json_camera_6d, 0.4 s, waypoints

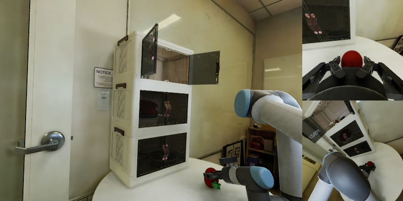R 332 406 815, -36 38 85, 93 3 37, 81. Camera 471, 4 -100 -1
{"arm": {"position": [0.332, 0.406, 0.815], "rotation": [-0.114, -0.924, 0.364, 0.927, 0.033, 0.375], "gripper": 0.081}}

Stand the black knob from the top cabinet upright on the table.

{"arm": {"position": [0.294, 0.291, 0.884], "rotation": [-0.115, -0.943, 0.313, 0.904, 0.032, 0.426], "gripper": 0.081}}
